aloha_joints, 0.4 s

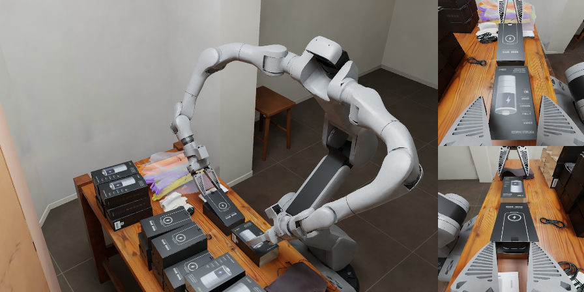R joints 42 -68 -149 -83 45 33 41, 374 -217 95, -3 70 -71, 100 4 0, 67. L joints -33 75 129 -112 -37 -1 -30, 363 111 96, 2 -66 -75, -100 -4 0, 113. Base. Head 0 49. Camera 1180 1017 1353, -47 -68 -56, -83 56 0
[-0.575, 1.305, 2.251, -1.946, -0.649, -0.015, -0.528, 0.94, 0.731, -1.178, -2.603, -1.445, 0.780, 0.582, 0.715, 0.56, 0.000, 0.000, 0.000, 0.000, 0.857]

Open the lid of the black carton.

[-0.603, 1.295, 2.302, -1.941, -0.660, -0.026, -0.516, 0.95, 0.815, -1.221, -2.627, -1.523, 0.763, 0.524, 0.733, 0.55, 0.000, 0.000, 0.001, 0.000, 0.855]
